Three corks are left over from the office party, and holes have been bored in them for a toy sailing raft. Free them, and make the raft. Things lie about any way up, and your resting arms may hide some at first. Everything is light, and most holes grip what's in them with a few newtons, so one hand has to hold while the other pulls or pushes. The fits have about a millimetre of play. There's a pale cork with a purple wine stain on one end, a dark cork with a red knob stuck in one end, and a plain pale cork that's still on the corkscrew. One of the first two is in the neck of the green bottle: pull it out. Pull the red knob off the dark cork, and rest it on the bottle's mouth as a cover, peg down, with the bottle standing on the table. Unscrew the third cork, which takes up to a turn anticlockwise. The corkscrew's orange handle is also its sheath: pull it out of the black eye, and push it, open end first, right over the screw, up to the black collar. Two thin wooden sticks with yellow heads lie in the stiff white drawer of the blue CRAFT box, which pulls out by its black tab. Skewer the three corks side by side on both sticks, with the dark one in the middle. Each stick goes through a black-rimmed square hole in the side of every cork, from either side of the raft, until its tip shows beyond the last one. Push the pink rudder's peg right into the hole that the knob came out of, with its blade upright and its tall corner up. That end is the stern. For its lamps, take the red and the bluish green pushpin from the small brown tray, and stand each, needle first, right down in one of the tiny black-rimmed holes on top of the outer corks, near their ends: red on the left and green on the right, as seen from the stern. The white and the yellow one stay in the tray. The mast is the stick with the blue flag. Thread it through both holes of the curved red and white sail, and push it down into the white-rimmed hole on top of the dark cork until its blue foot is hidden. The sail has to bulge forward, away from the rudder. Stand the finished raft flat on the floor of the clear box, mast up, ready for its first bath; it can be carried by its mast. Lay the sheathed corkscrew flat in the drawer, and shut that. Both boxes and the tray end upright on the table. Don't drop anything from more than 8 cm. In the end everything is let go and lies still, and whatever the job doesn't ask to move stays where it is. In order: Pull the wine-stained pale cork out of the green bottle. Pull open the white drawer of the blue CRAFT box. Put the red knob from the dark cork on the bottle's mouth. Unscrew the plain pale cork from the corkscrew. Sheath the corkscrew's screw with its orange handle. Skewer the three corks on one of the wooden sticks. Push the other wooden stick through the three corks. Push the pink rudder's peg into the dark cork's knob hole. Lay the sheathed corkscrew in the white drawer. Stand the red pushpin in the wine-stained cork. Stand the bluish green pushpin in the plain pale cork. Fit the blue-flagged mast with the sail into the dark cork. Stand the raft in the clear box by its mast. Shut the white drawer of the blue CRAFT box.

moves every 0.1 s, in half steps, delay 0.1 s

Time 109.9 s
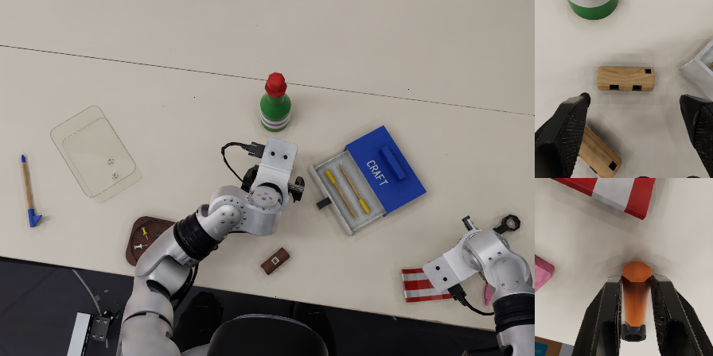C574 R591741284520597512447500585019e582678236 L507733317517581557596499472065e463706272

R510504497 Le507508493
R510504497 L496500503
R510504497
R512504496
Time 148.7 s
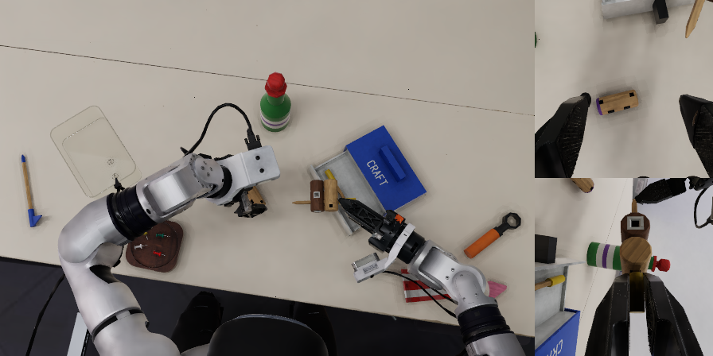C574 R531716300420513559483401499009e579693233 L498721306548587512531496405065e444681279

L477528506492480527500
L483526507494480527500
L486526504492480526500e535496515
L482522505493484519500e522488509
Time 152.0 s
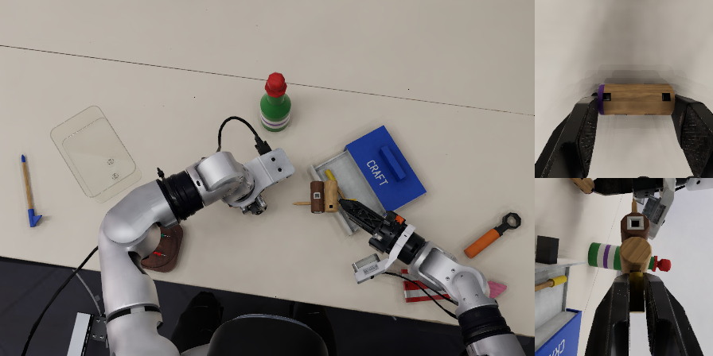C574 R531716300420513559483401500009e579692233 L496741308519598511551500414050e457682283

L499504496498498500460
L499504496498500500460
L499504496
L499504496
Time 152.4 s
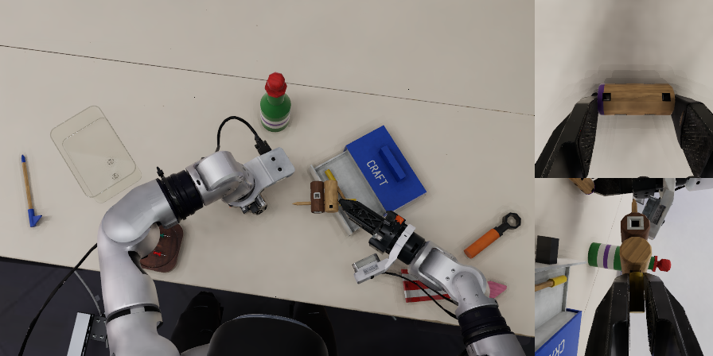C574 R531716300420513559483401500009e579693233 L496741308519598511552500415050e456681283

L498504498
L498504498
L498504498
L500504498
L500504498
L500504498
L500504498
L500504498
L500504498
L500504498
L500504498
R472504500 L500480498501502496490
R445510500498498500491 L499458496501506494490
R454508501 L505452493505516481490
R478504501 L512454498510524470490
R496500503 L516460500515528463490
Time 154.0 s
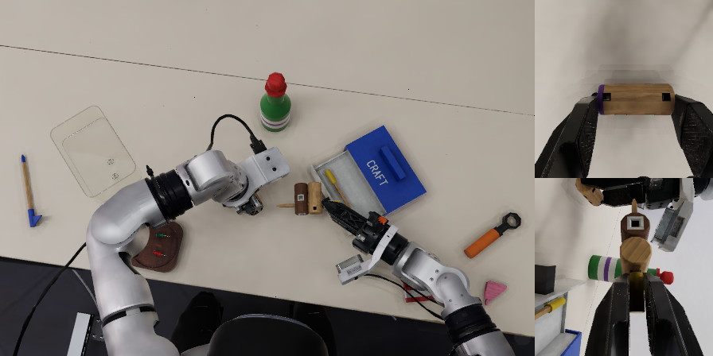C574 R525717300420514558484401501009e578696233 L494737307524596510549497413050e452679282

R496498503 L522462497515532463490
R496496503 L521464491515532463490
R496496503 L519464491515532463490
L517464491515530463490
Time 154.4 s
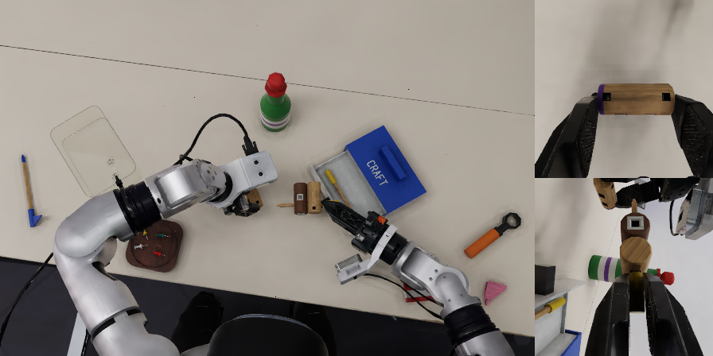C574 R524717300420514558483401501009e578696233 L496731306546588510533494406050e442677278

L519464491515530463490
L516472496512522474490
L514472498513518476490
L514472498513518476490
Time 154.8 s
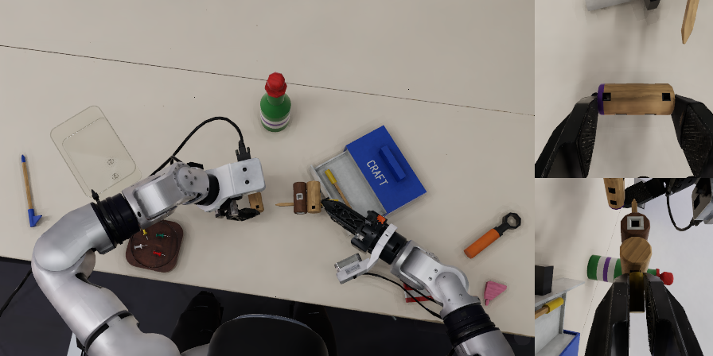C574 R524717300420514558483401500009e578696234 L498728304562578507518494402050e436678274

L510472499511518476490
L512470498512520474490
L508470501512520474490
L504474501513518476490
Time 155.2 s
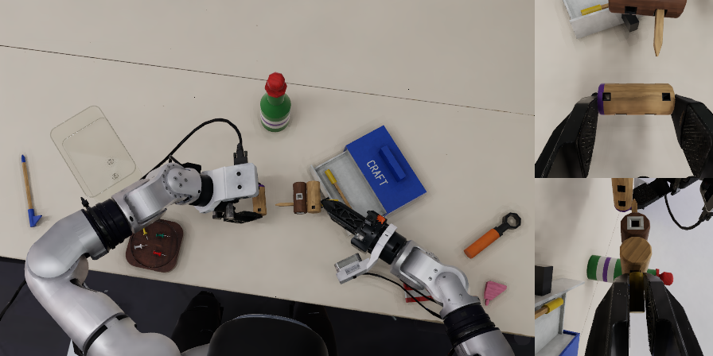C574 R524717300420514558483401500009e578696234 L499725302573568502507495400050e434679272

L505478505510510484490
L503484508507504493490
L501488506506500497490
L499490506
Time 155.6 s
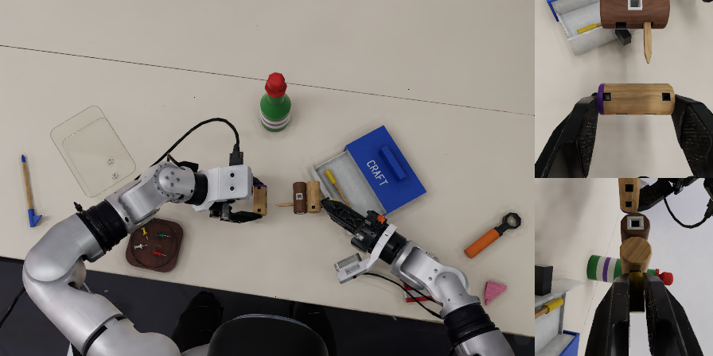C574 R524717300420514558483401500009e578696234 L500723302578562500501498400050e433680270

L501488506
L501490506
L501492504
L500494502
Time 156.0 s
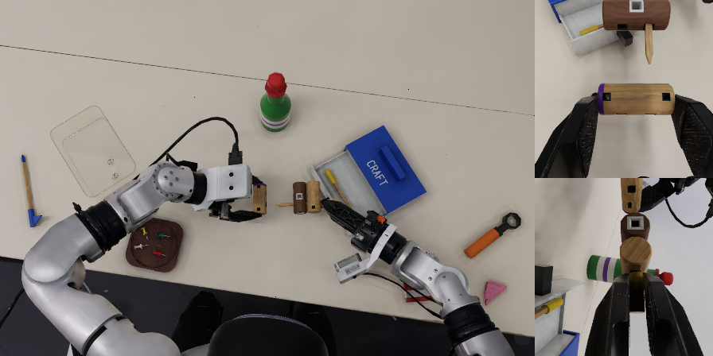C574 R524717300420514558483401500009e578696234 L500723302578562500501499400050e433680270

L502496502
hold
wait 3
R494502499
R490504499502500502491
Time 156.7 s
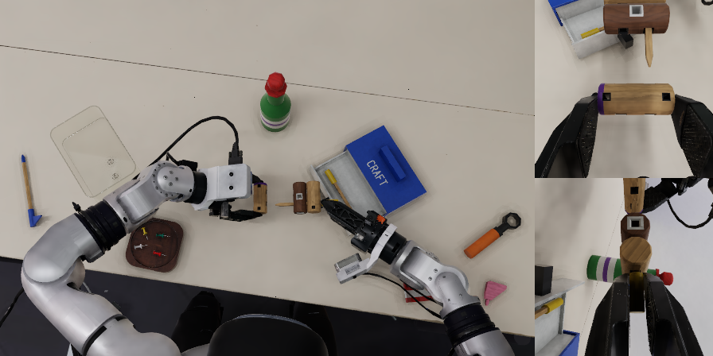C574 R524717300420514558483401500009e578696234 L500722303579562501501500400050e433680270

R486504500
R486506500502500502491
R490504499
R496504499
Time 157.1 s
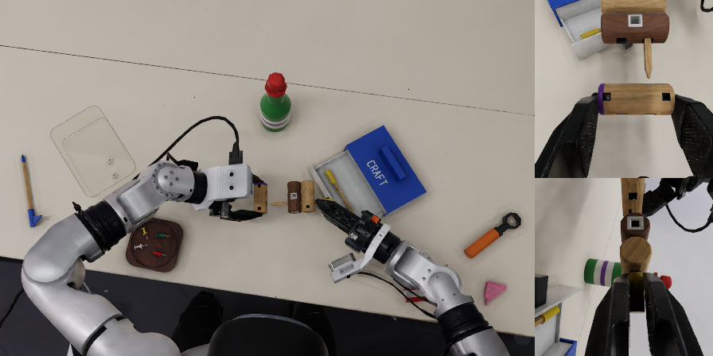C574 R522717300420512558485401499009e577697234 L500722303579562501501500400050e433680270

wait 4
R498504498
R494504499
R488504500
R486504498
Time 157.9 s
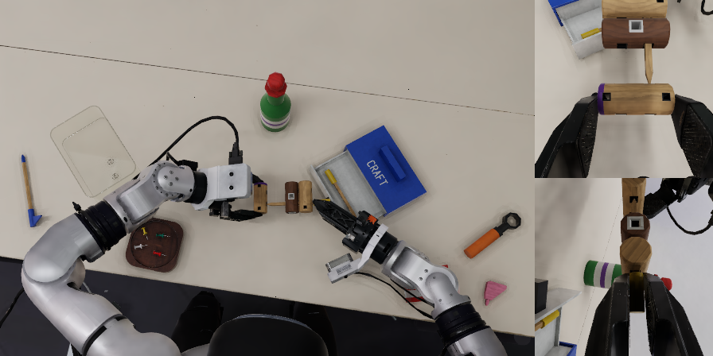C574 R521717300420512558485401499009e577698234 L500722303579562501501500400050e433680270

R488504500
R488504500
R486504498
R488502498
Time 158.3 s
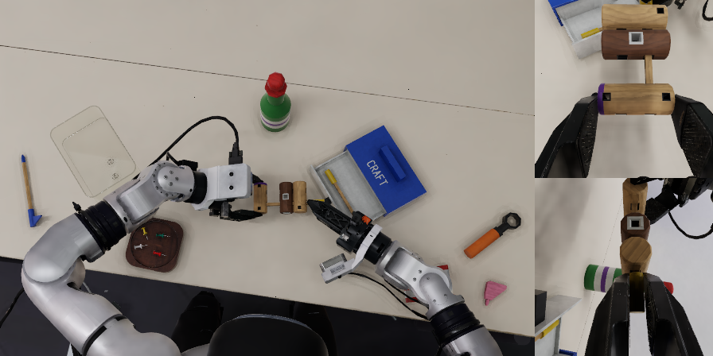C574 R518718300420512558485401499009e576699234 L500722303579562501501500400050e433680270

R492502499
hold
hold
hold
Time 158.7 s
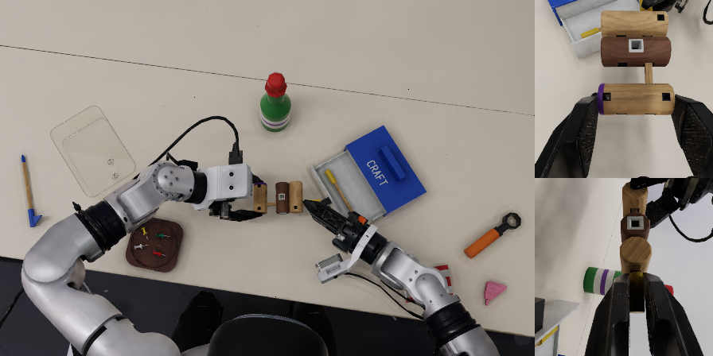C574 R517718300420512558485401499009e575700235 L500722303579562500501500400050e433680270

hold
R494500499
R488502500
R484502498
R482502499
R482502499
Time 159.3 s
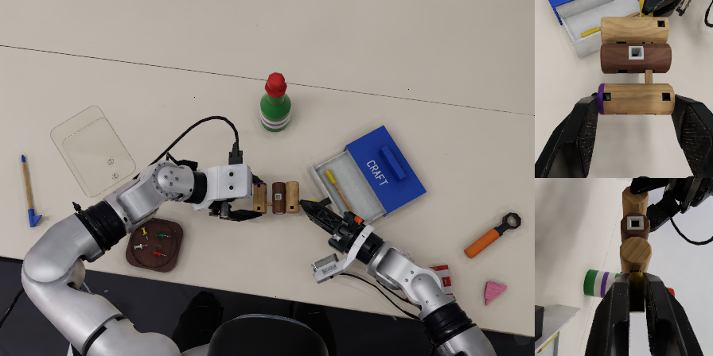C574 R515719300420512559485401499009e575701235 L500722303578562501501500400050e433680270

R486502498
R492500499
R496498499
R496498499
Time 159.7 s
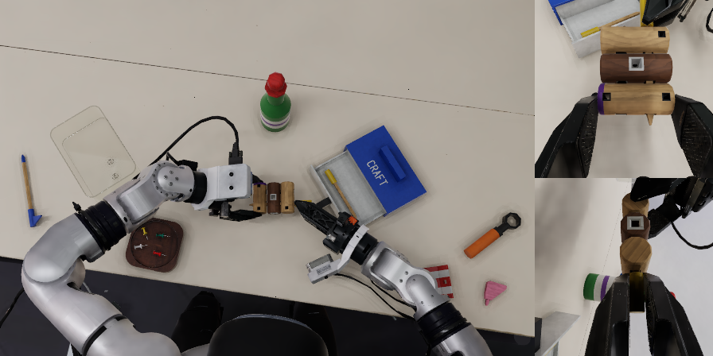C574 R514719300420512559485401499009e574702235 L500722303578562501501500400050e433680270

hold
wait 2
R498498500500500500514
R500498500500500500513
R500498500500500500510
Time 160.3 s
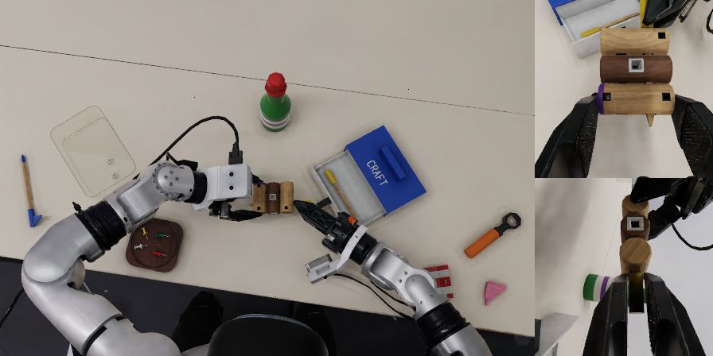C574 R513719300420512558485401499015e574702235 L500722303579562501501500400050e433680270

hold
hold
hold
R526490486
R548480469
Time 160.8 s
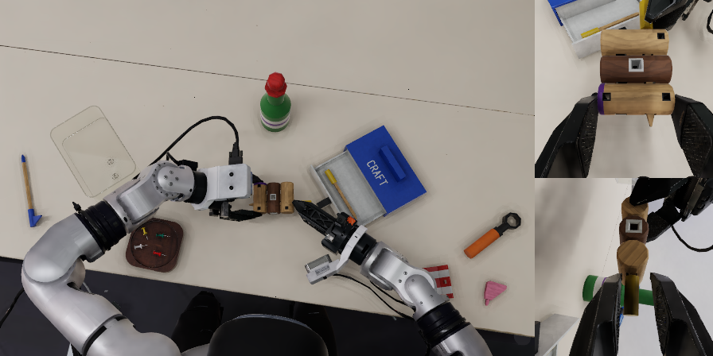C574 R513719300420513558484401499021e574701235 L500722303579562501501500400050e433679270

R546478471500492488500 L480478499
R526480482501484478500 L459454498
R509488495502488484500 L467458499
R512496498499488480500 L471456496
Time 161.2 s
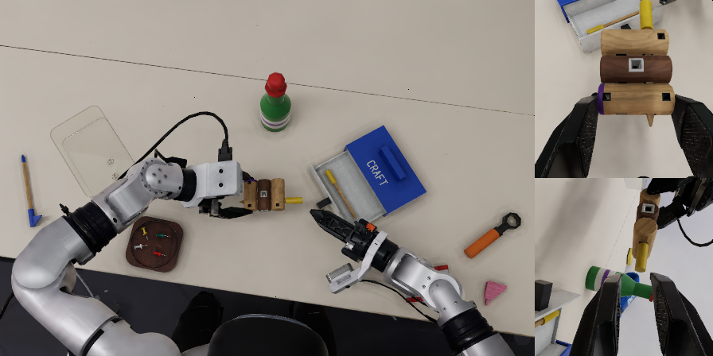C574 R520716296418520554474404497021e579694232 L495718303578563502502501400050e431676268

R516498502500486472500 L463450495
R516500502498488476500 L469458498
R519508503496488476500 L490480498
R521510507496486470500 L500494498
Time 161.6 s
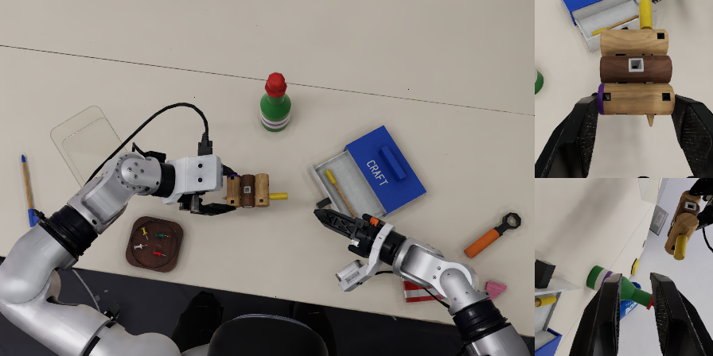C574 R522716296418532547460409492021e580689236 L490711303578562502501501400050e428672265

R528510512498484462505
R532518511498482460505
R533520515498482458500
R533522519498482458500
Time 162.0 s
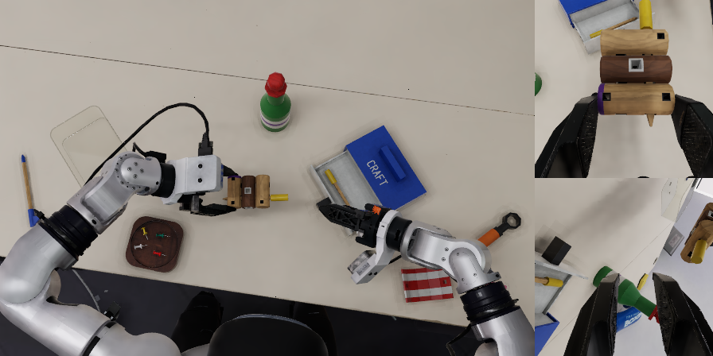C574 R525716298421549538442420485024e580685241 L490711303579562501501501400050e428672265

R533526517496484458500
R535528519496484458500
R534528521498484458500
R532528522498484458500
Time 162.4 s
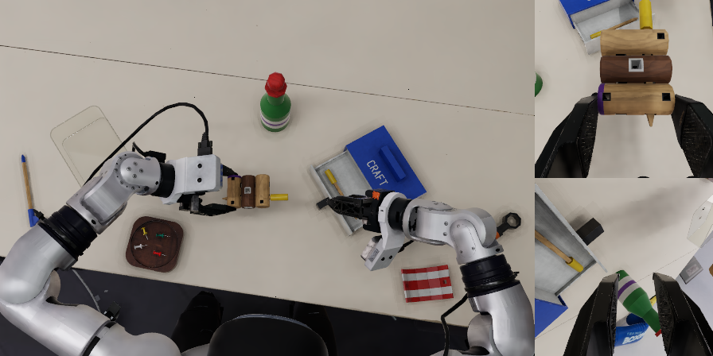C574 R530719301432568528427436476025e577682250 L490710303579562501501501400050e428672265

R530528522500484458505
R530526522500484458505
R527528520500484458500
R525528519500484458500
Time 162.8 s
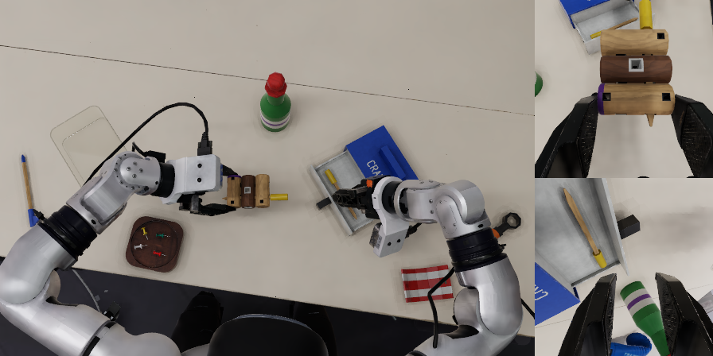C574 R533723305448583522417456466029e572680258 L490710303579562501501501400050e428672265

R523530517501484455500
R518524515502484459500
R516516512502490471500
R514514510501496480500
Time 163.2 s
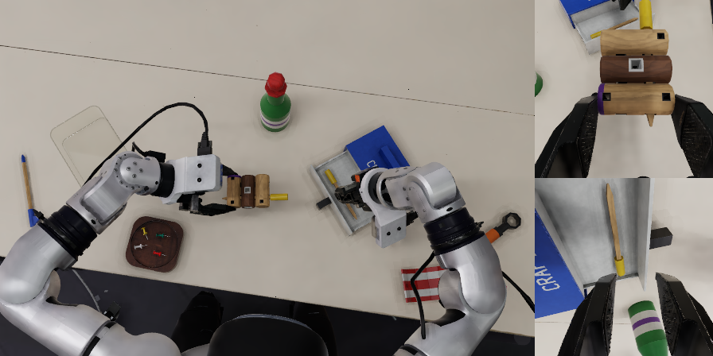C574 R535727307467593517414477455029e567678264 L490710303579562501501501400050e428672265

R507514507500496486500e489484510
R503514510502496488500e489484510
R503516508502496488500
R499514504501498492500
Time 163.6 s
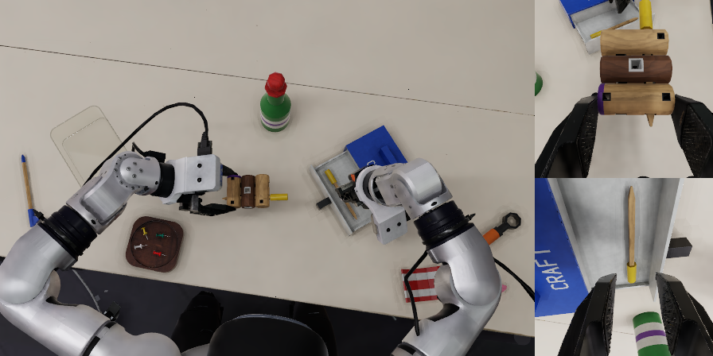C574 R536730308476596517414487451029e565676265 L490711303579562501501501400050e428672265

R497504509
R499498508
R501496508
R501494508
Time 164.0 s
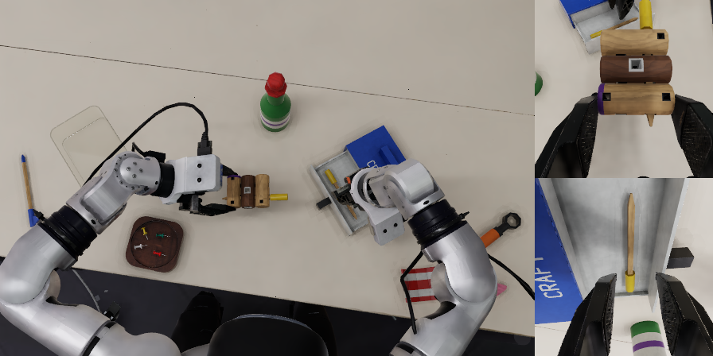C574 R536732308478596516414489450029e565676266 L490711303579562501501501400050e428672265

R501494508
R501494508
R501496506
hold
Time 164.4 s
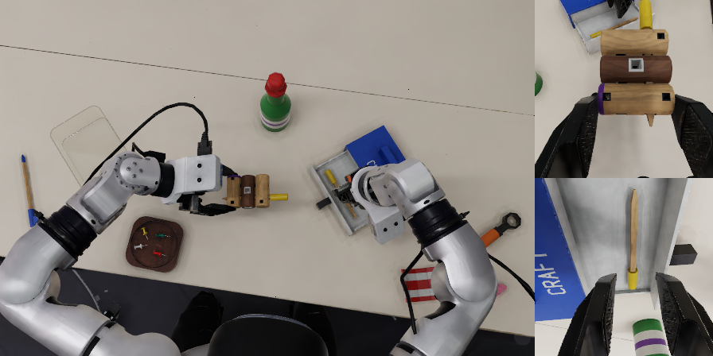C574 R536732308479596517414489450029e564676266 L490711303579562501501501400050e428672265

hold
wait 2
R498514502500500500493
R496526503500498500493
R496530503500498502495
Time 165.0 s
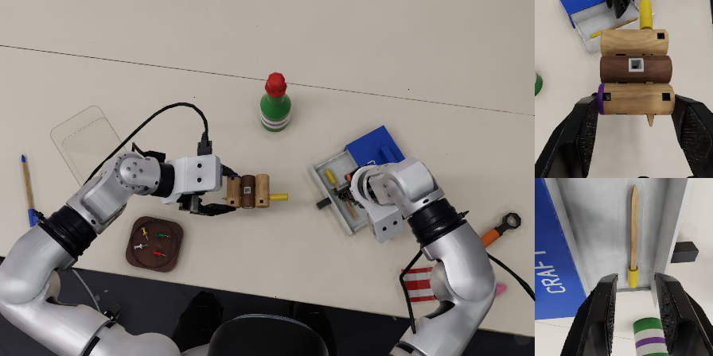C574 R535732309478596517414489450025e564676266 L490711303579562501501501400050e428672265

R502530502500500500491
R502526502500500500492
R500524502500500500495
R502522502
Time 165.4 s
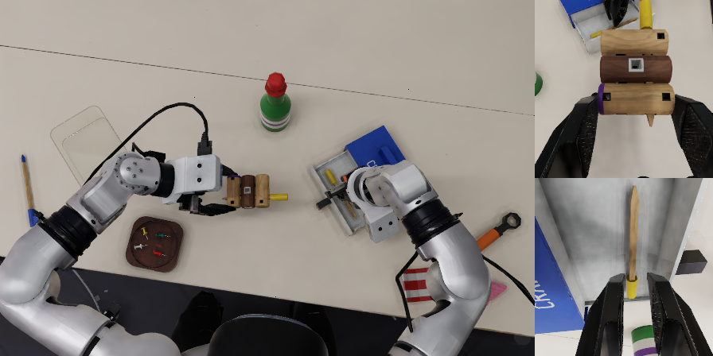C574 R535736309477596517414488450016e563679267 L490711303579562501501501400050e428672265

R502522502
R502518500
R502516498e496494503
R504514497e498492502
